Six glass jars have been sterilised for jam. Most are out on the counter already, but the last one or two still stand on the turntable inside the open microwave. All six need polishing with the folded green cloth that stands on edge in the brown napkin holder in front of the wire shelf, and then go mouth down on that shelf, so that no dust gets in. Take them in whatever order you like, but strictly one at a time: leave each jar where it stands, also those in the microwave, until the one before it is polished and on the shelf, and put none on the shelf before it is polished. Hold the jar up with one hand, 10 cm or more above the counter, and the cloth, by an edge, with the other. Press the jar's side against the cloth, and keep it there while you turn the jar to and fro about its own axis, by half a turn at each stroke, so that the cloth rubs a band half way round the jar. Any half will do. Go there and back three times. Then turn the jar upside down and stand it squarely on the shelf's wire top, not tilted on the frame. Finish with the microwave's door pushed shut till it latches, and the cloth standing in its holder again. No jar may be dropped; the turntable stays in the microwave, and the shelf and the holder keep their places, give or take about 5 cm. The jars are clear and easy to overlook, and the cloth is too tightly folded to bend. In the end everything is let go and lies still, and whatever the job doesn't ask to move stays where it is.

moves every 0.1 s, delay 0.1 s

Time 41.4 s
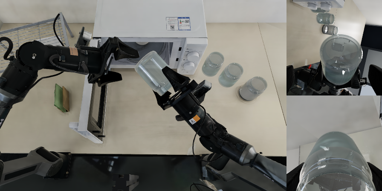C568 R511626317434473570460591496074 L491618320583553518551415515099

L506492499500502497500
L504493500500501497500
L503494500
L502494500
L502495500
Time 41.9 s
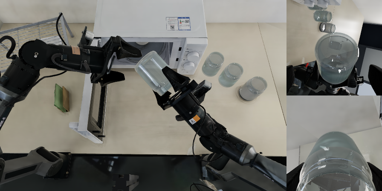C568 R511626317434473570460591496074 L492617320584551517549414516099

L501495500
L501496500
L501497500
L500498500
hold
